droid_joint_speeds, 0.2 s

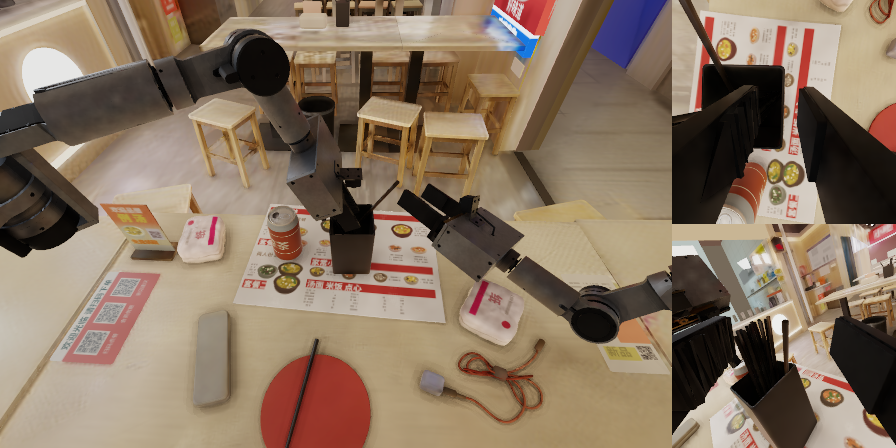R joints 29 50 -45 -91 124 -68 -4, 761 -125 207, 73 68 10, 66 -65 -38, 69. L joints -46 74 0 -53 -105 73 27, 739 -4 183, 5 -40 -91, -100 -3 -4, 26. Base. Camera 338 -1 579, 69 4 -72, 3 -100 -2

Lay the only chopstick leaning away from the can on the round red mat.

[-0.04, 0.12, 0.05, 0.19, 0.04, 0.06, 0.00, 0.18, 0.08, 0.04, 0.03, 0.00, 0.03, -0.10, 0.00, 0.64, 0.000, 0.000, 0.00]
